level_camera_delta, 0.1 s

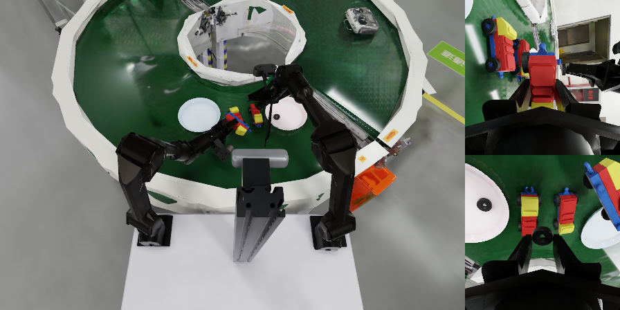R 117 793 634, -25 93 26, -94 -17 -30, 27. L 19 829 569, 72 20 67, 28 -96 0, 31. Camera 936, 1 88 47, 100 -1 0

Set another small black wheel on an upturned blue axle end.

R461481484500495508489 L500500500500500500483
